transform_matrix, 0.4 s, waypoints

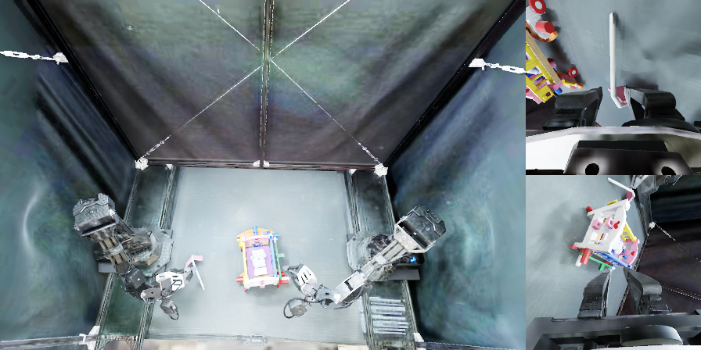R -93 -101 172, 42 65 -63, 48 44 76, 22. L -80 265 70, 42 -55 -72, 6 81 -58, 28. Camera -262 9 1215, 47 -1 -88, 2 -100 2
right matrix: -0.773 0.478 0.418 -0.093 0.621 0.436 0.651 -0.101 0.129 0.763 -0.634 0.172; gripper: 0.022
left matrix: -0.904 0.056 0.424 -0.080 -0.207 0.810 -0.549 0.265 -0.374 -0.584 -0.720 0.070; gripper: 0.028

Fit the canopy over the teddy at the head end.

right matrix: -0.767 0.489 0.417 -0.092 0.627 0.431 0.649 -0.102 0.137 0.759 -0.637 0.171; gripper: 0.023
left matrix: -0.903 0.038 0.427 -0.072 -0.225 0.806 -0.547 0.258 -0.365 -0.590 -0.720 0.060; gripper: 0.027
